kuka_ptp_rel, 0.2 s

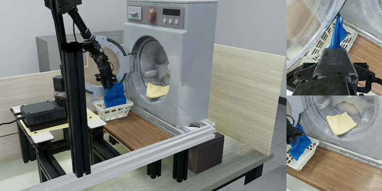R joints 33 -6 55 -13 22 15, 209 118 141, 33 9 -94, 47 -88 8, 11. Camera -299 -882 497, 53 78 -33, 83 -56 0

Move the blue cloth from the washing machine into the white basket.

PTP_REL {A1 -0.17, A2 2.93, A3 0.90, A4 -2.17, A5 -3.70, A6 1.25}
GRIP(0.0)
